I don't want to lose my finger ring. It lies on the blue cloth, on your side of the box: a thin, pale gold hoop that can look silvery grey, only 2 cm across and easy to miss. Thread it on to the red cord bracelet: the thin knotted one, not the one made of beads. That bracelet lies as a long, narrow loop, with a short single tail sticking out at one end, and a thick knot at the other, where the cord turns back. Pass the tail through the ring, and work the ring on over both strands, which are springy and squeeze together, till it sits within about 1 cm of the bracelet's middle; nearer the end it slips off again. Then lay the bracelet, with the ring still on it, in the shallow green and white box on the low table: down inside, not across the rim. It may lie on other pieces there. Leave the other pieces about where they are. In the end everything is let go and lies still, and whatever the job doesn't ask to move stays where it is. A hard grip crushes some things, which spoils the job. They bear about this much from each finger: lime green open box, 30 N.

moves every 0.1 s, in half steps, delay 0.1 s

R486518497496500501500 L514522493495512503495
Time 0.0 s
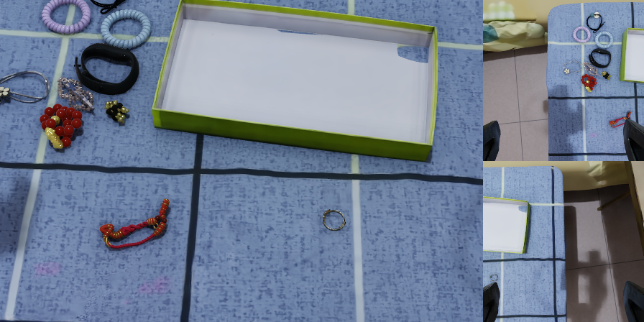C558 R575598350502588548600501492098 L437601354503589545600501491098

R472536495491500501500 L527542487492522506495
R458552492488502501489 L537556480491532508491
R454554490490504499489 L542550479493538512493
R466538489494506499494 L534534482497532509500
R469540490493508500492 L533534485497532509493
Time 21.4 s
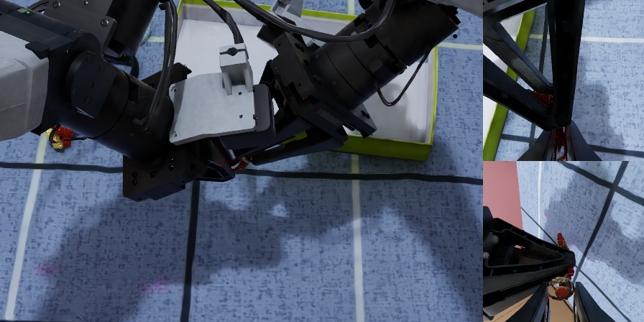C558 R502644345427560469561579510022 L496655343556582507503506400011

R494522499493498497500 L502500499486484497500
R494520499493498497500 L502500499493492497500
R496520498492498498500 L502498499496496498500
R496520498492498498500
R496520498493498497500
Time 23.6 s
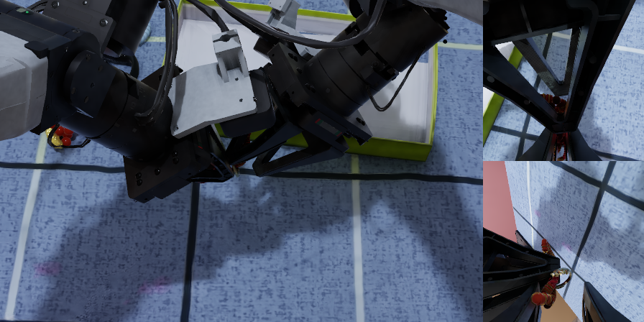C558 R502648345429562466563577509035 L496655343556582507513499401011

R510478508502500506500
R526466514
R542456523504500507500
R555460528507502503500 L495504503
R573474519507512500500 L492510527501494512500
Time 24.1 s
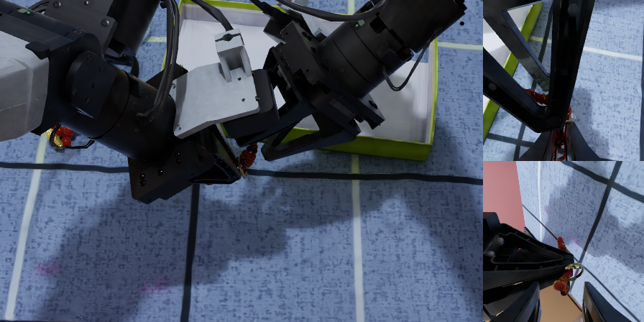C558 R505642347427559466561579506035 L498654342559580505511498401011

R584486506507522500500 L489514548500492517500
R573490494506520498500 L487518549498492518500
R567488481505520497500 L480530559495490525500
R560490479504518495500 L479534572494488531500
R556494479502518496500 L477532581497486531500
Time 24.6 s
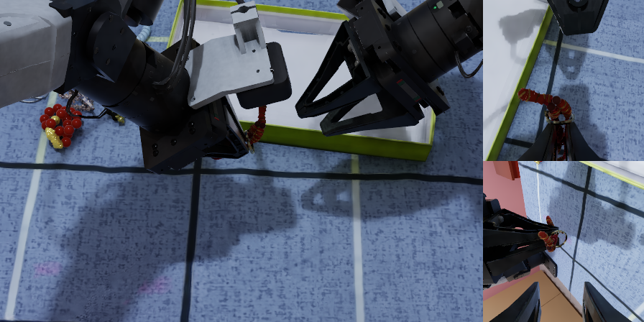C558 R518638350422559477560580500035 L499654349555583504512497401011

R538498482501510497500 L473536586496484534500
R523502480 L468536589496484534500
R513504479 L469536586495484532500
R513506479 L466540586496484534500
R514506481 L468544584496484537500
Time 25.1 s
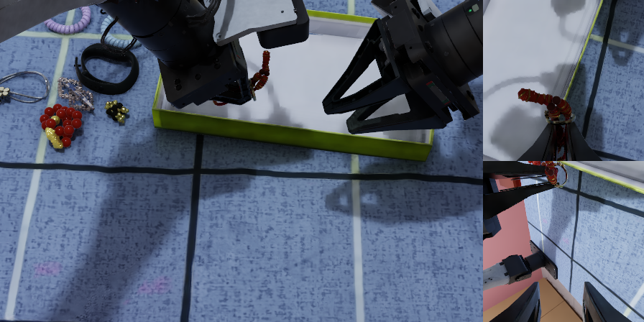C558 R522637350421559483560580498035 L500655364544590505517497402011

R514504481 L466544576496486534500
R510502486 L465556555493486533500
R506502491 L464564536492488532500
R506504494 L465564526494490531500
R505504497 L468562514493490526500
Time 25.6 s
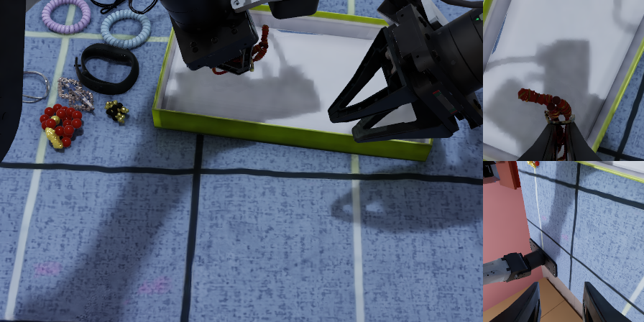C558 R523637348421559482560580497035 L499661376530595505521498402011

R503504501 L470556508494492523500
R502502499 L473550506495492521500
L475548505495492521500
L479542505495492518500
L482540505497494517500
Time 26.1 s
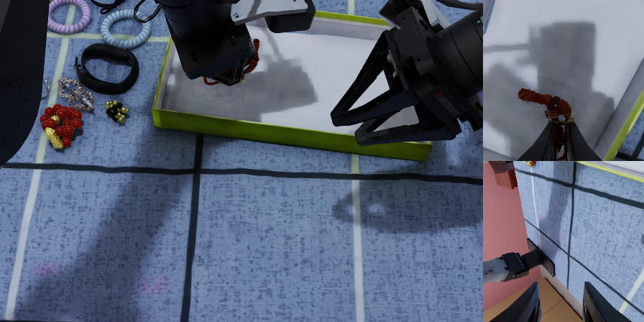C558 R524638347422560482561579497035 L497666377523597503523498403011

L482542502497494514500
L482544505497494514500
L480542499496494512500
L478540496495494513500
L477538494495494513500
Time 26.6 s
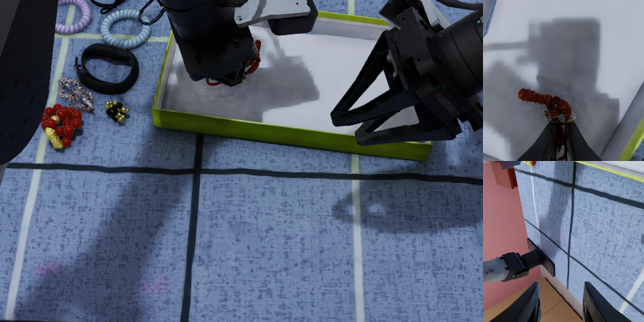C558 R524638347422560482561579497035 L497668379522597505524499403011

L476538492493494514500
L477538491493494514500
L477538491493494514500
L480532492493496512500
L484522491494498509500
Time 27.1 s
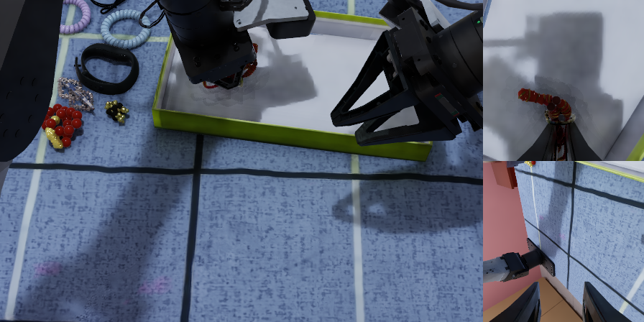C558 R524638347422560482561579497035 L496670379520598504525499403011

L489514491496498505500
L492510491
L496506493
hold
hold
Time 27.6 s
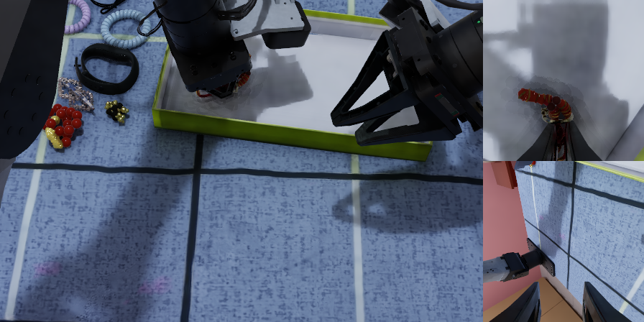C558 R524638347422560482561579497035 L494672378516599503526499403011

hold
L499500498500500500523
L499500498500500500523
L500500500500500500513
hold
hold
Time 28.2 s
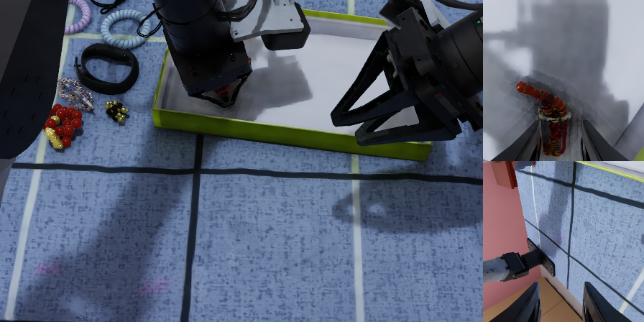C558 R524638347422560482561579497035 L494672378516599503526498403033

hold
L497484499
L494470499
L494452502
L499432510507502496500
L506400520513502494500
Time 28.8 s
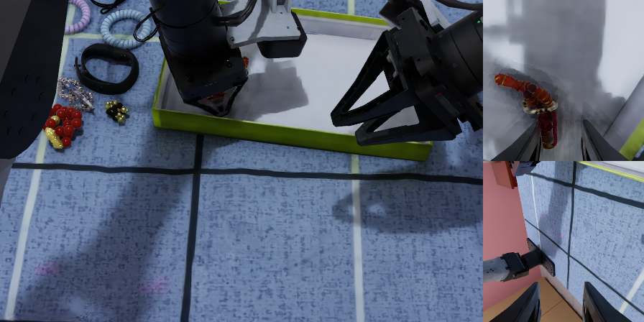C558 R524638347422560482561579497035 L493672374513599497526493404033

L510374529516502492500
L512366533519502489500
L512374533519502489500
L508410526518502490500
L507438524516502492500
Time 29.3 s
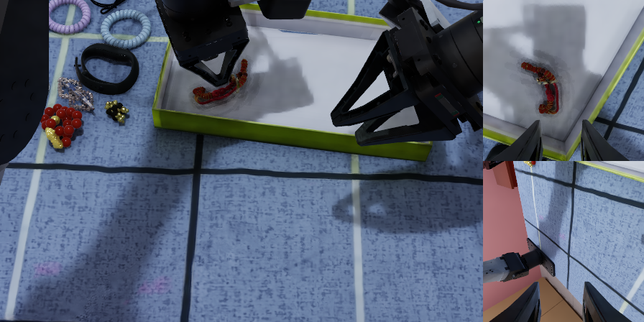C558 R524638347422560482561579497035 L493658375513599496526493404033

L505452518514502493500
L505454518514502493500
L505454518514502493500
L504454517513502494500
L503458515513502494500
L501472512508500494500
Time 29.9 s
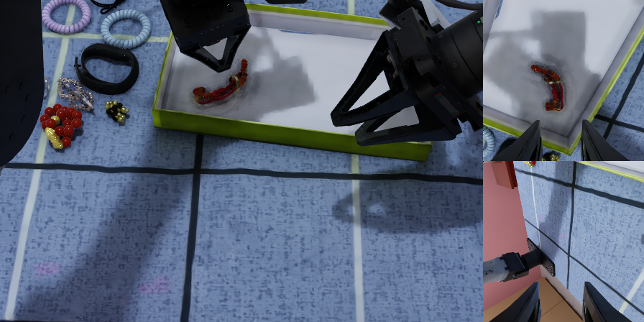C558 R524638347422560482561579497035 L493654376515599500525496403033

L499488506
hold
L502504499
L503506498
L503506498
L502506499
L502506499
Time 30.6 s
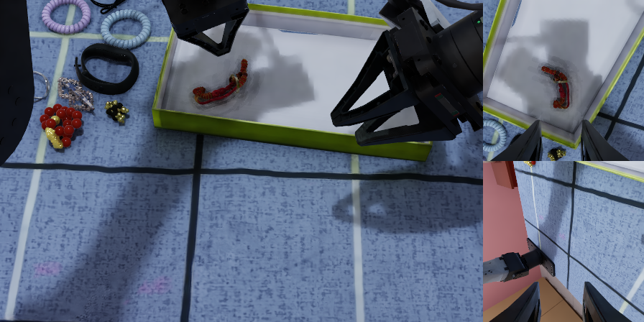C558 R524638347422560482561579497035 L493651377517599503525499403033

L502506499
L500506500
L500506500
L499506498
L499506498
L499506498
L499506498
L499506498
L499504498
L500504500
L506522501495500513500
L509540503491498526500
L513558508490496538505
L518564509492496546505
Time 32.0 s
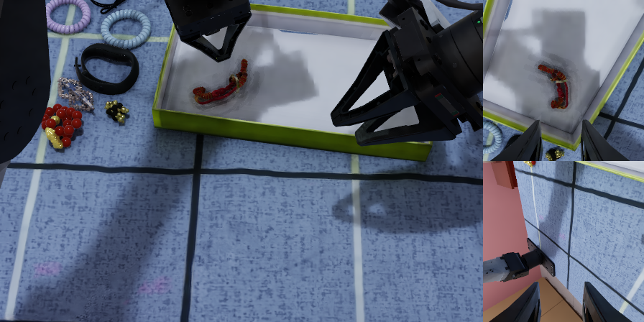C558 R524638347422560482561579497035 L494654377511599498526495404034

L517558510495496547505
L510548515499496542500
L501528516503496529500
L497522517508496519500
L496518512509498511500
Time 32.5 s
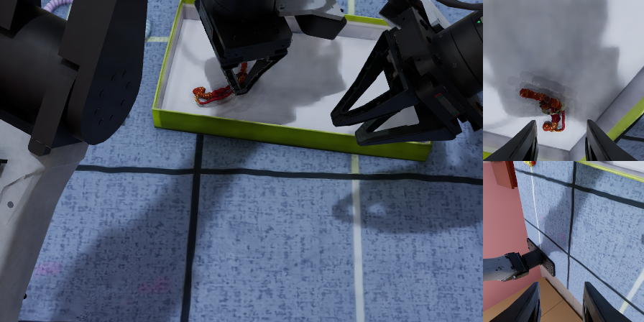C558 R524638347422560482561579497035 L497665377488599489528493404040

L498518508507500507500
L496524501503500508500
L493530493499500510500
L493532493498500508500
L492530491498500508500
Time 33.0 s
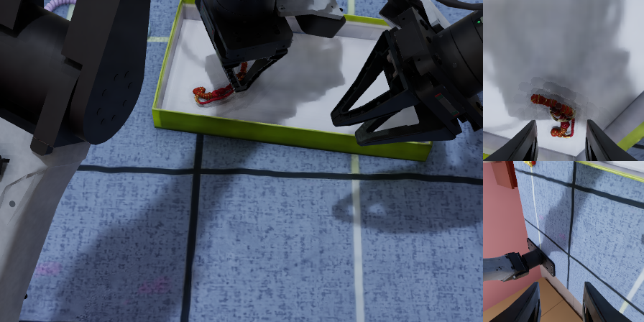C558 R524638347422560482561579497035 L497666379488599492529496404040

L493532493498500508500
L493532493498500508500
L494528494498500508500
L493524493498500508500
L493520493498500508500
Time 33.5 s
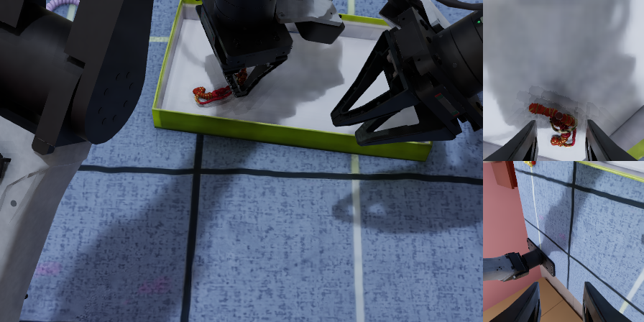C558 R524638347422560482561579497035 L497669379488599492529496404040

L493518493498500508500
L493518493498500508500
L493518493498500508500
L493516493500502507500
L497510495
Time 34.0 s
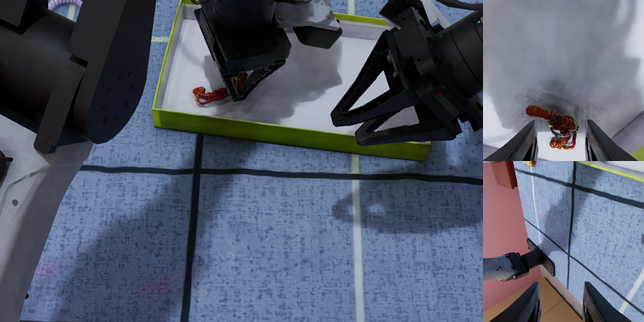C558 R524638347422560482561579497035 L496670379486599491529496404040

L501504497
hold
hold
hold
hold
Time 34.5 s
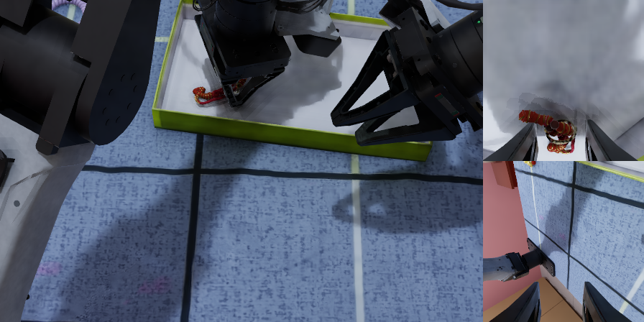C558 R524638347422560482561579497035 L496671378484598492529497404040

hold
L500498500500500500495
L500498500500500500495
L500498500500500500493
L500498500500500500493
L500498500500500500493
L500498500500500500493
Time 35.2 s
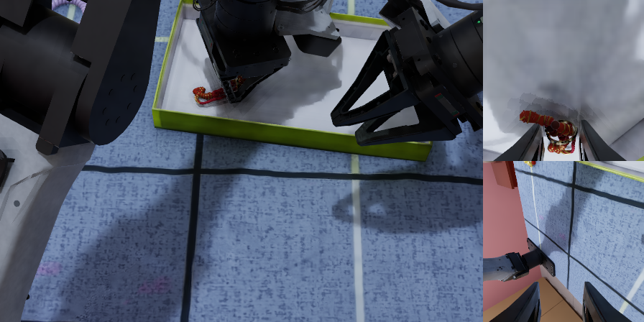C558 R524638347422560482561579497035 L496671379484598492529497404029

L500498500500500500493
L500498500500500500493
L500498500500500500493
L500498500500500500493
L500498500500500500495
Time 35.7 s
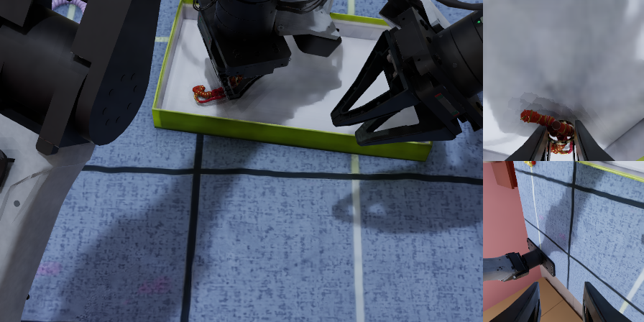C558 R524638347422560482561579497035 L496671379484598492529497404021

L501498502500500500495
L490494499500502500506
L481492496
L469492494500512500500
L461492488500520500500
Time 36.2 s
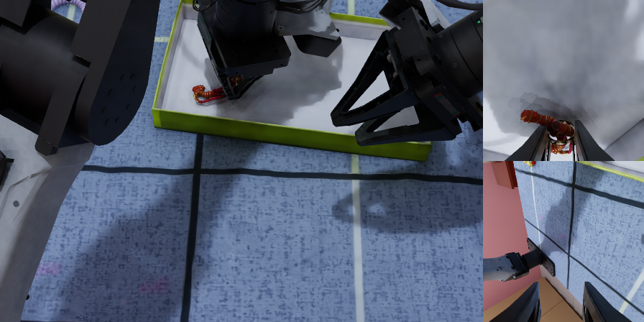C558 R524638347422560482561579497035 L496671378484598493528497404021

L462492490498520501500
L461492492498516501500
L463492498500512500500
L466492499498506501500
L466492499
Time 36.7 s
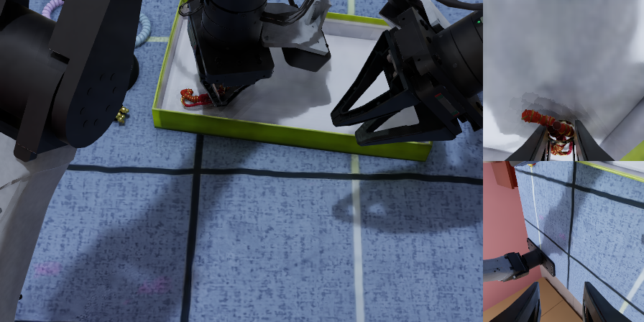C558 R524638347422560482561579497035 L493671377484599494517497402021

L466494499
L463494498
L460494498
L466494499
L471494500
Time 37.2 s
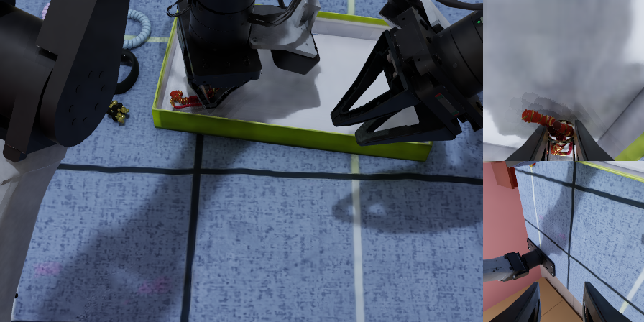C558 R524638347422560482561579497035 L490671376484598493516496401021

L477494501
L478494503
L478494503
L478494503
L482494502
L489494502
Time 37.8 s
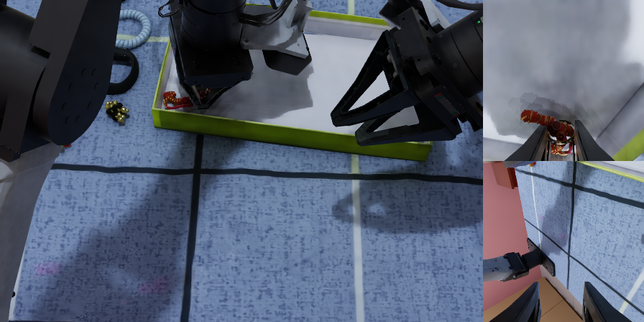C558 R524638347422560482561579497035 L488671376484598492517495402021

L495494503
L499494503
L501494502
L503494501
L506494501
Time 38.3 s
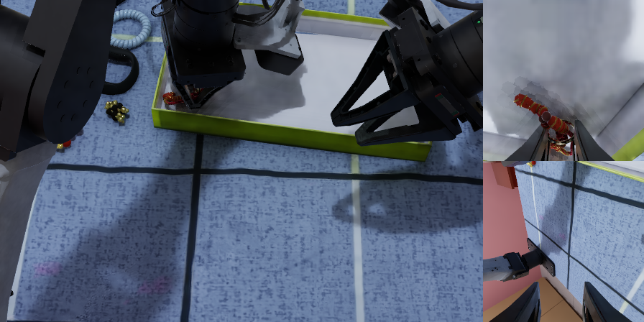C558 R524638347422560482561579497035 L486671376482598492517495402021

L506494501
L506494501
L506494501
L506496501
L506498501
L504500499
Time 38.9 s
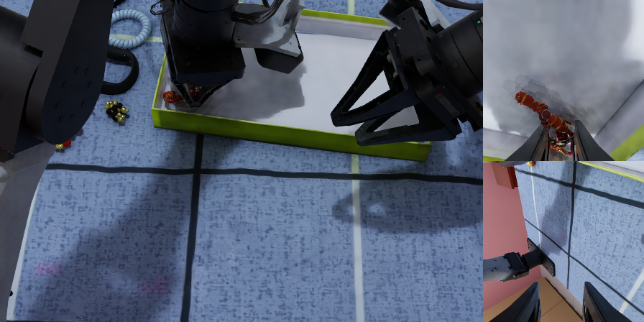C558 R524638347422560482561579497035 L486671376483598493517496402021

L503500501
hold
L503500501502502499514
L503500501502502499509
hold
L499502496
L499504496
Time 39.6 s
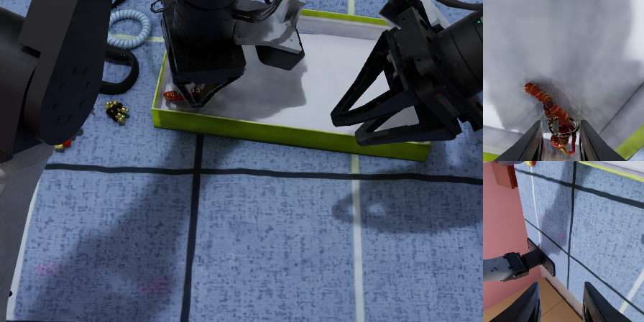C558 R524638347422560482561579497035 L486670377483598494517497401030

L501504497
hold
L502486499
L503470501
L507454503
L511440512
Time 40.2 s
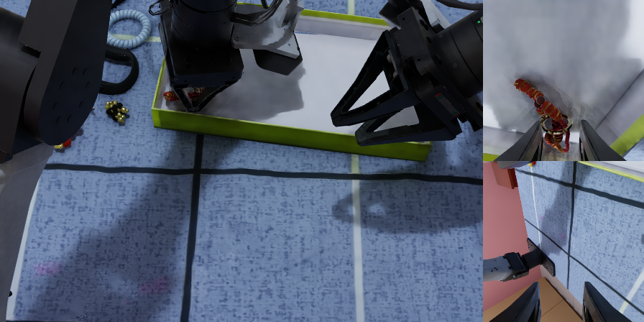C558 R524638347422560482561579497035 L485670375482598492516495401030

L512418518508498497500
L512402518508498497500
L512402518509498496500
L512410518511498495500
L512442514508498494500
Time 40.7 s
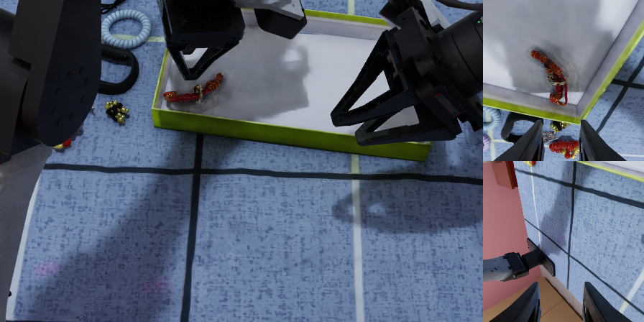C558 R524638347422560482561579497035 L486655376482598491516494402030

L511466512507498496500
L507484507
L506488506
L506488506
L506488506
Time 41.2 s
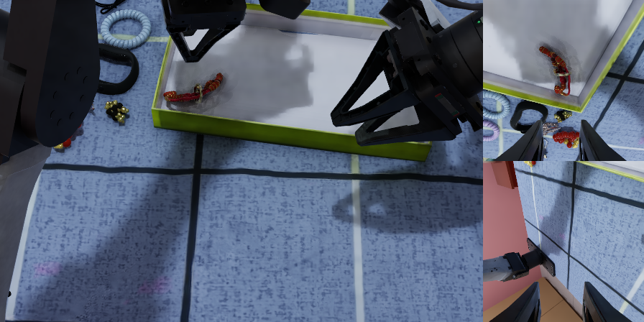C558 R524638347422560482561579497035 L486651377483598493516496401030

L506490506
L505494504
hold
hold
L502506499
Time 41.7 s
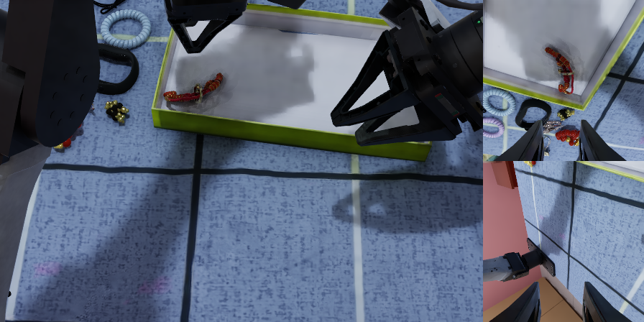C558 R524638347422560482561579497035 L487649378484599495517498401030

L502506499
L502506499
L502506499
L502504499
L502504499
L502504499
L502504499
L500504500
L500504500
L500504500
L500504500
L500504500
L500504500
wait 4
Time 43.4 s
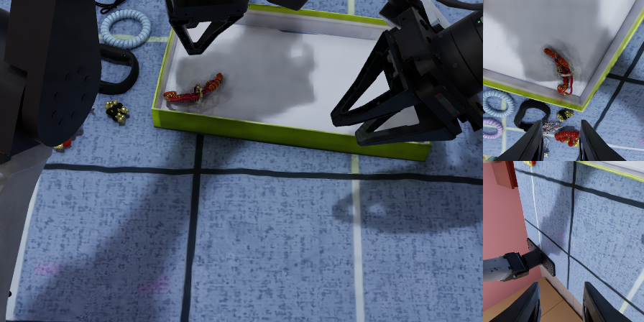C558 R524638347422560482561579497035 L487649377484598494517497401030

hold
hold
hold
hold
hold
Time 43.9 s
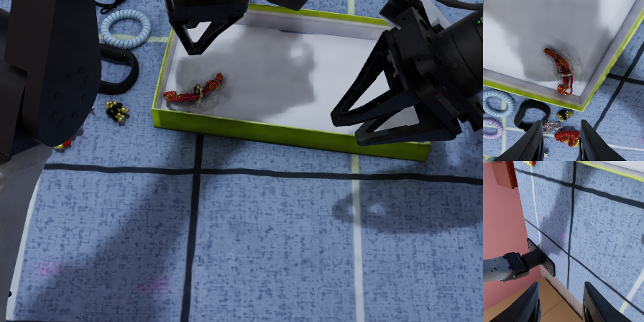C558 R524638347422560482561579497035 L487649377484598494517497401030

hold
hold
hold
hold
hold
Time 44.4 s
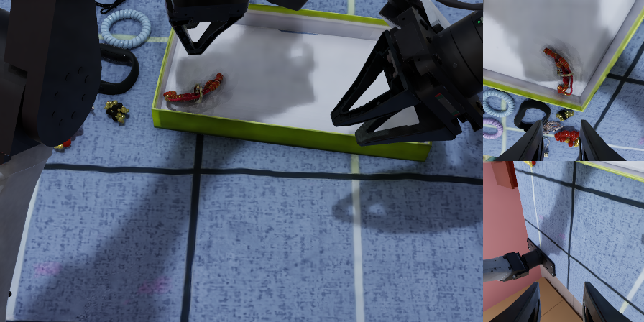C558 R524638347422560482561579497035 L487649377484598494517497401030

done
